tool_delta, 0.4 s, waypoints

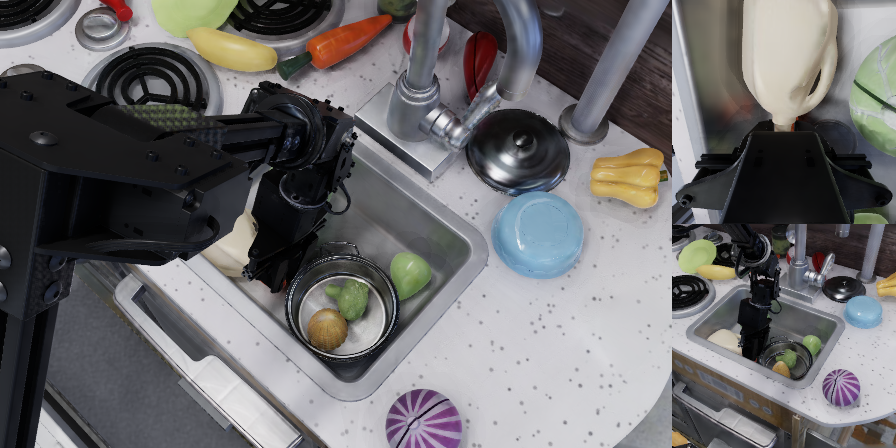R -50 583 248, -26 91 -31, 59 41 70, 16. Camera 550, 0 89 45, 100 0 0

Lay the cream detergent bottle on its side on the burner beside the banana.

R501497485500500500493
